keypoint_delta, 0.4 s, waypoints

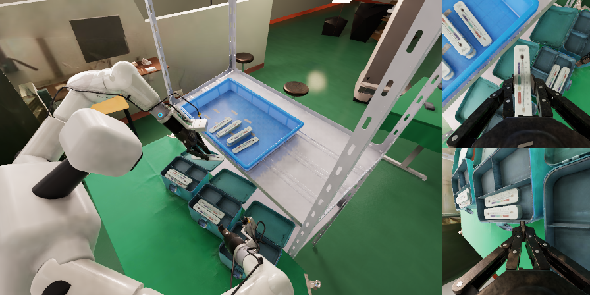R -5 905 395, -30 71 64, 55 68 -49, 0. L -61 702 630, 57 82 -3, -11 4 -99, 30. Camera 1047, 0 72 69, 100 0 0

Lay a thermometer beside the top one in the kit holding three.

R502504500498500498498499498 L512589438469507476488509448
